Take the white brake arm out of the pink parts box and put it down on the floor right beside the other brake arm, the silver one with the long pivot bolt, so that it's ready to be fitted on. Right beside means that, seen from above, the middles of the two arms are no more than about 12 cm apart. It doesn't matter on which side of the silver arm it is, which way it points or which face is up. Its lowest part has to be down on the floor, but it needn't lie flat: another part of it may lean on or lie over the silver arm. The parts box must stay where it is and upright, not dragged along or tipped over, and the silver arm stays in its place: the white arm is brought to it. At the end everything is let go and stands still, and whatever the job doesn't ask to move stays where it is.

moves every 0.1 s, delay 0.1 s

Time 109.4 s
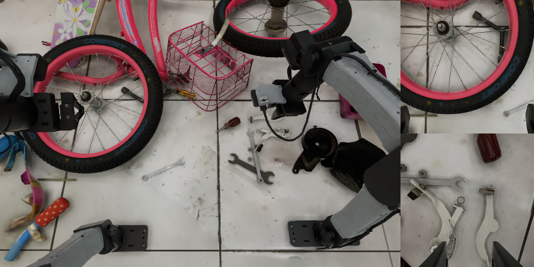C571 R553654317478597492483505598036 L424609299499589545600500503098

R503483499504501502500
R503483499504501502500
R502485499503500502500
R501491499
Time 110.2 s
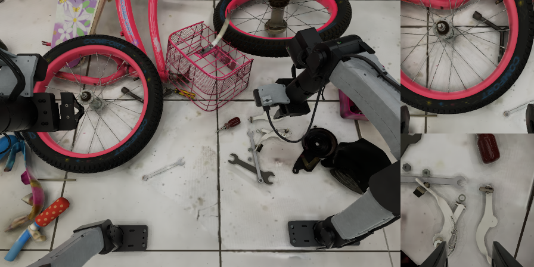C571 R554651316477597495483502599036 L424609299499589545600500503098

R498498502
R498498502
R498498502
R498499501
hold
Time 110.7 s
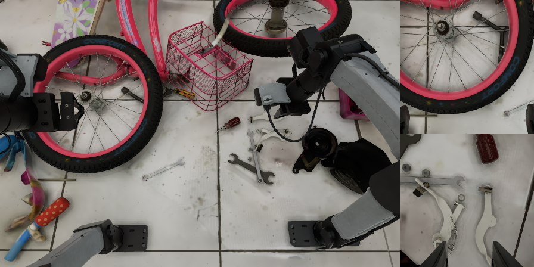C571 R554650317477597495483501599036 L424609299499589545600500503098

hold
hold
hold
hold
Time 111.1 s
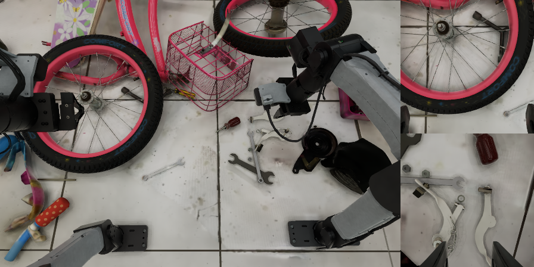C571 R554650317476597495483501599036 L424609299499589545600500503098

hold
hold
hold
hold
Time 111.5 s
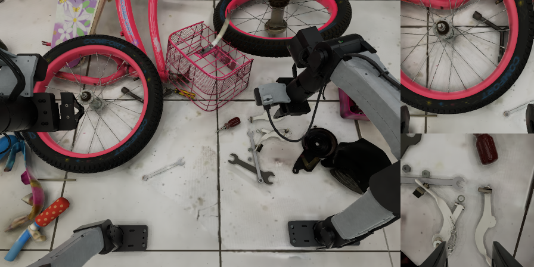C571 R554650317476597495483501599036 L424609299499589545600500503098

hold
hold
hold
hold
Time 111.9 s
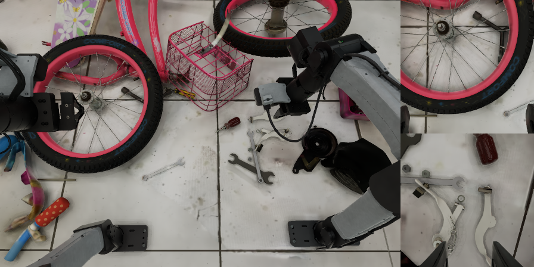C571 R554650317476597495483501599036 L424609299499589545600500503098

done
